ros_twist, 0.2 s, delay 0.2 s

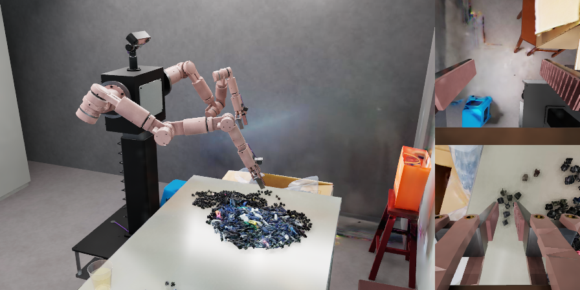R 649 -142 43, 46 10 -88, 21 -98 -1, 21. L 393 441 106, 30 -1 -95, 3 -100 2, 81. Camera 1021 -1740 821, -32 88 -34, 94 34 0

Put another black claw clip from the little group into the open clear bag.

right_twist: {linear: {x: 0.002, y: 0.007, z: -0.023}, angular: {x: 0.00, y: 0.00, z: 0.00}}
right_gripper: {position: 0.022}
left_twist: {linear: {x: 0.000, y: 0.000, z: 0.000}, angular: {x: 0.00, y: 0.00, z: 0.00}}
left_gripper: {position: 0.081}
